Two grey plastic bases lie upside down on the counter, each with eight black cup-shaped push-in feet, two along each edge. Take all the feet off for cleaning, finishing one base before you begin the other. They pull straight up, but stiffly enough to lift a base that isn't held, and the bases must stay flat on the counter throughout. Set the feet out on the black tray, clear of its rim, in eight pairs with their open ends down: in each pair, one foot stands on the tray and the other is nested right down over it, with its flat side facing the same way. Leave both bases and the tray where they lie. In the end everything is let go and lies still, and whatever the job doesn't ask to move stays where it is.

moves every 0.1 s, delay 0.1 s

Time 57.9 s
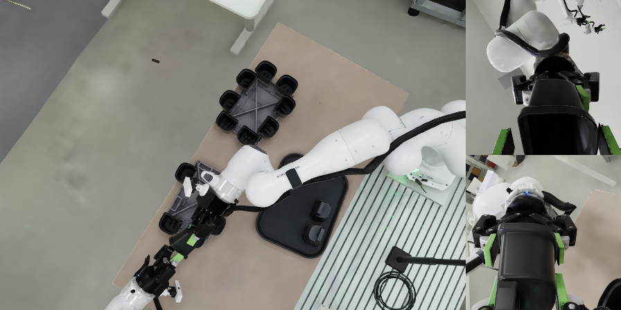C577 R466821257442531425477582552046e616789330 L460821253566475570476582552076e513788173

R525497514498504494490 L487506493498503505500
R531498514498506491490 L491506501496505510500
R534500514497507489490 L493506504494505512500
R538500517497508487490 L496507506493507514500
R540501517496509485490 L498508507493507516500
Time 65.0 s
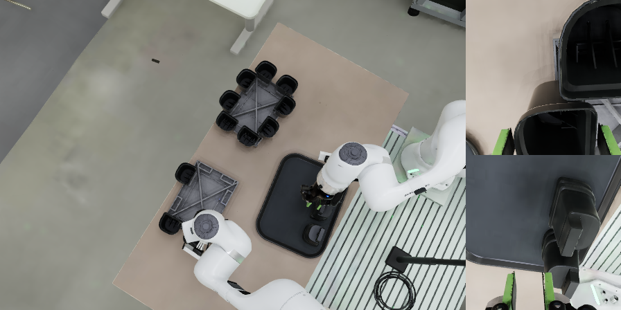C577 R562840287486595471597508478022e683745334 L485863272504600507412500547076e562752188

R432503511499482510483
R430506511500482511491
R430510509502482511500
R430511508504482511500
R430515507506483510500
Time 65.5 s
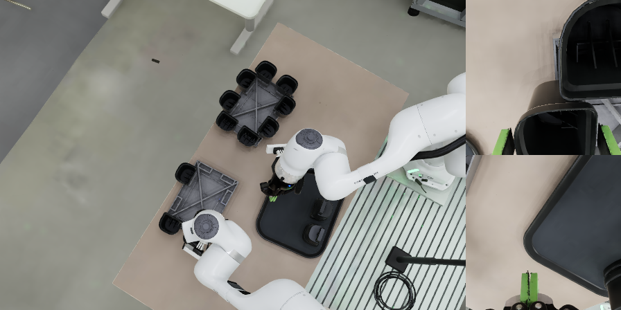C577 R528842292478591465596527511001e655751337 L485863272504600507412500547076e562752188

R430516506506484510500
R430520505507486510500
R431522504508488510500
R437524503509490509500
R441524502509491508500
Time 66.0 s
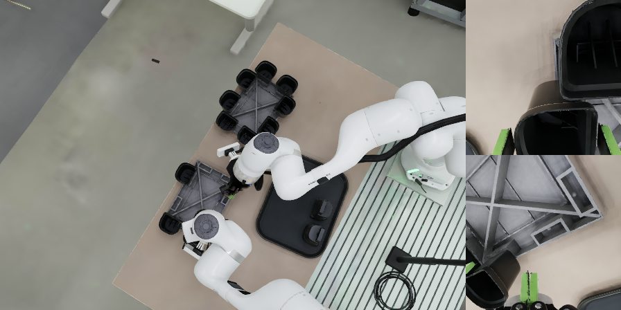C577 R493853295470590470582541540001e629770338 L485863272504600507412500547076e562752188

R453525503508494506500
R461526502506496505500
R480526501504498503500
R493526501
R501520502
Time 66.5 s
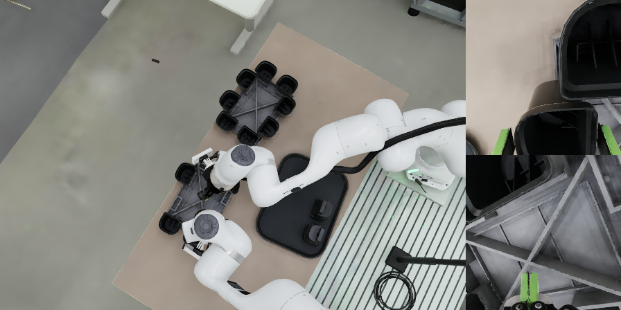C577 R475866295464590476574543551001e614791334 L485863272504600507412500547076e562752188

R500513502
R499509501
R500508501
R501508501
R502510501
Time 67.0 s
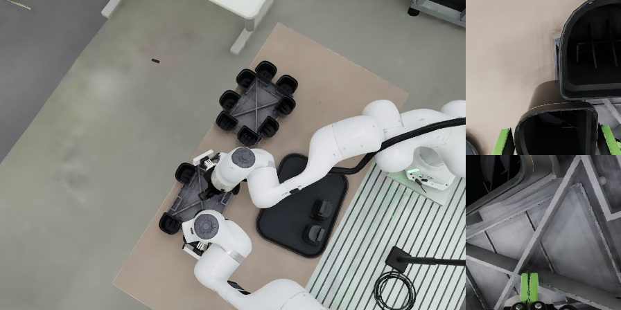C577 R475872296463590476574544551001e614792334 L485863272504600507412500547076e562752188

R503513502 L500500500500500500460
R504516502 L500500500500500500460
R504516502 L500500500500500500460
R504516502 L500500500500500500460
R504516502 L500500500500500500460
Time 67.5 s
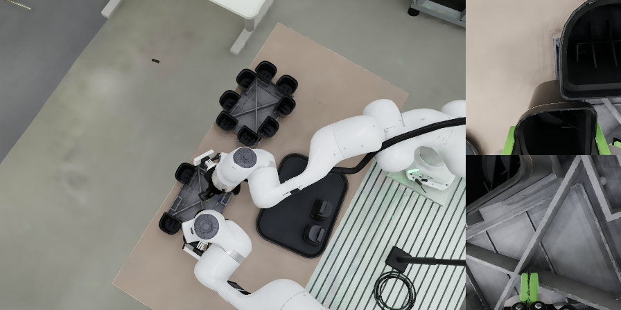C577 R475872296462589476574545550001e614792334 L485863272504600507412500547063e562752188

R504516502 L500500500500500500460
R504516502
R504516502
R504516502
R504516502
R504516502 L500498500
R504516502 L500496501
R504516502 L500494501
R504516502 L500492501
R504516502 L500489501
R504516502 L500487501
R504516502 L500486500
R504516502 L500487500
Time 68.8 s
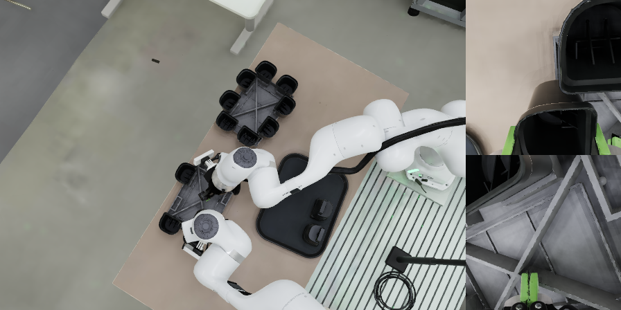C577 R475872296462589476574545550001e614792334 L485860272504600507412500547063e562752188

R504516502 L500482500
R504516502 L500481499
R502507501 L500474499
R500498500 L500468499
R500487501 L503466501505501500490
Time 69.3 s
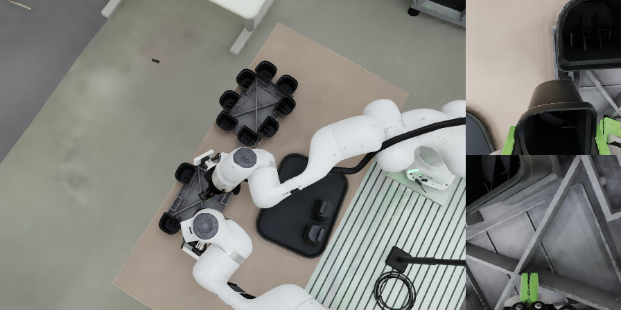C577 R475872296463590476574544551001e614791334 L485850272504600508412500548063e565750184

R500475501 L506470503512503501490
R510463505495498497540 L511475504520505501490
R520460508490497494540 L515477504523506502490
R530456514484495493540 L518478506528507503490
R535456515480495494540 L519480508530508503490
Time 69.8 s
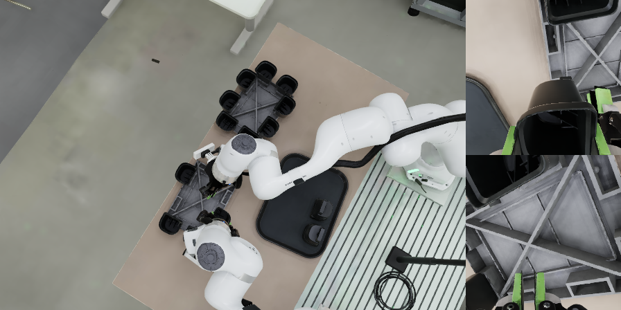C577 R480856297469589466575545548017e618784339 L490834275503593537416483552063e574747173

R540458511474494496540 L520483508533508503490
R541460513471493497540 L521484510533509503490
R540464512468493499532 L521485510534509503490
R538466510466494501524 L522486510534509503490
R535472505466495504515 L520487509534509503490
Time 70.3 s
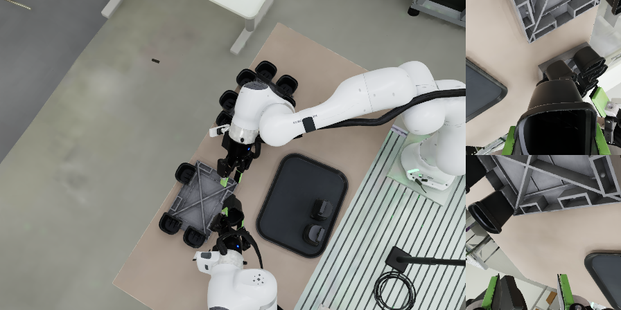C577 R498834304479562425574560529059e630771357 L501825280508558581426449544063e581746159

R533475503466495505507 L520488509533509503490
R526479498468496505500 L516490507530508502490
R520483495469496506500 L513492507527507502490
R513490488475497505500 L510495506521505502490
R509492484479498504500 L509496505516504502490
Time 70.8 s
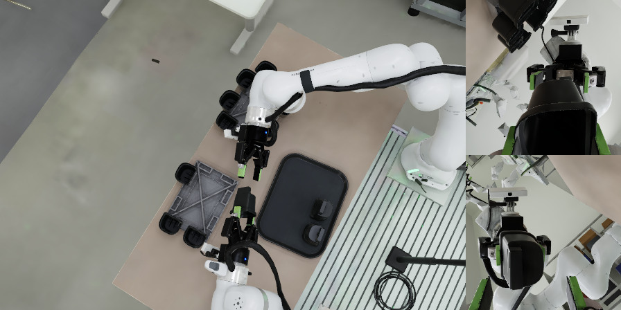C577 R512822304483508402567574495070e635771372 L510820283520510598434428521063e576746158

R501494476490499502500 L505497503508502501490
R497496471497500501500 L501498501503501500490
R494498472
R495498476
R497500487500500500460
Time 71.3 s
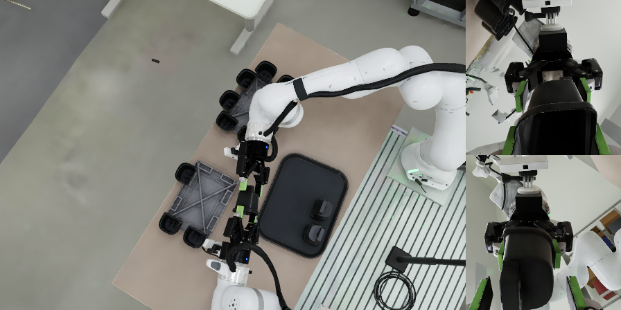C577 R513820291484495401565574486070e632775373 L512819284522500598435425515063e573746162

R498500493500500500460
R498500497500500500460
R499500499500500500460
R499500500500500500460
R499501500500500500460
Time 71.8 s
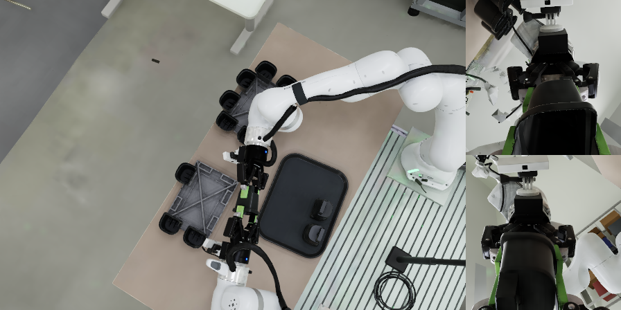C577 R512819288484495401565574486046e631775372 L512819284522500598436425515063e573746162

R499501500500500500460
R499501500500500500460
L500500500500500500514
L500500500500500500514
R500501501 L500499498500500500514
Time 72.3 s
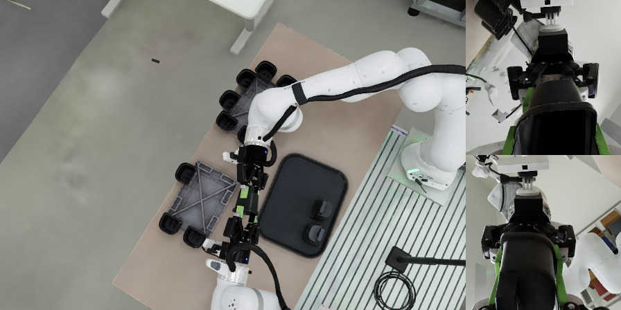C577 R512819288484495401565574486046e631776372 L512819284522500598435425515066e573746162

R501500502 L499500496500500500507
R502500508 L498500487
R503500514 L497500480
R508501516504494503490 L494500479498501501500
R512502512508488507490 L492500484497502503500
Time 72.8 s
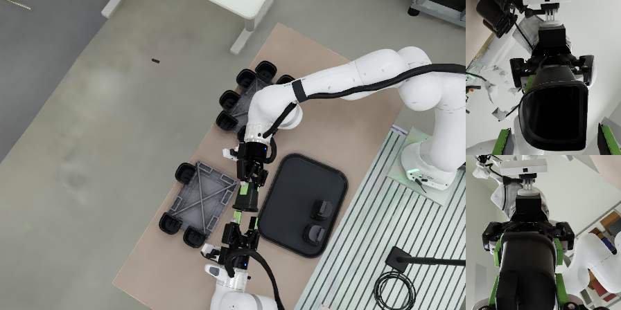C577 R512820292485496401565575487046e631776373 L511818279522500597435425515077e574746159

R514503508513483510490 L488500490494504505500
R515506507516480512490 L485501491493505506500
R521507508519477513490 L481502493491505507500
R524506508519476514490 L481503495490506508500
R529507507520476515490 L480503497489507509500
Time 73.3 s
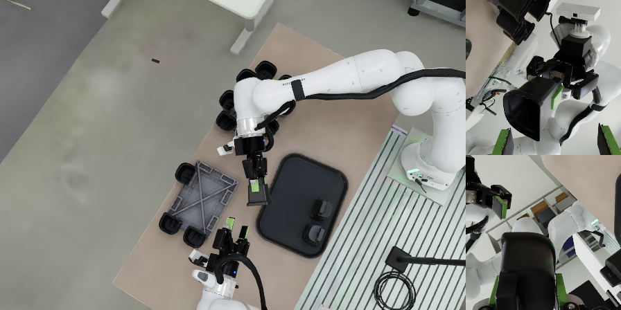C577 R522823296517523404544585528046e628779370 L504818273529514595445421529077e573747160

R533508506520476515490 L477504497488508510500
R538508507520477515490 L475506498487508511500
R541508507519477516490 L474506499486509511500
R545511508519477517490 L473506500486509511500
R548512508519477517490 L473507500486509512500
